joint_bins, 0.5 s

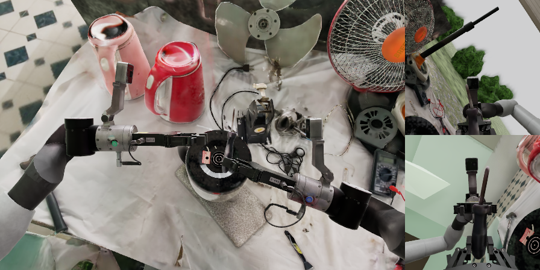R joints 69 61 -108 -106 120 3 44, 351 -16 308, 17 98 7, 49 -2 -87, 24. L joints -12 45 23 -99 -91 47 -40, 382 56 330, 14 -99 7, -51 -1 86, 46. Camera 129 1 901, 42 8 -91, 18 -98 0

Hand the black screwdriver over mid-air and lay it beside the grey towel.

128 126 129 129 128 128 129 0 126 124 130 129 128 128 129 163
